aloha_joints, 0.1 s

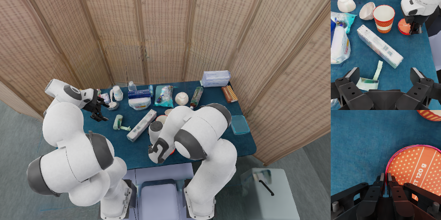R joints 39 8 4 -162 -5 170 -15, 260 1 31, 0 0 -100, 30 -95 0, 4. L joints 37 -20 -11 -143 -38 104 83, 385 293 293, 5 -57 -82, -100 -9 0, 85. Camera -160 -35 1172, 54 -1 -84, -1 -100 1
[0.650, -0.355, -0.196, -2.497, -0.656, 1.821, 1.445, 1.00, 0.672, 0.142, 0.075, -2.825, -0.083, 2.963, -0.262, 0.05]

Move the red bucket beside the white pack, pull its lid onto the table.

[0.651, -0.355, -0.197, -2.497, -0.656, 1.821, 1.445, 1.00, 0.672, 0.141, 0.075, -2.826, -0.084, 2.963, -0.262, 0.52]
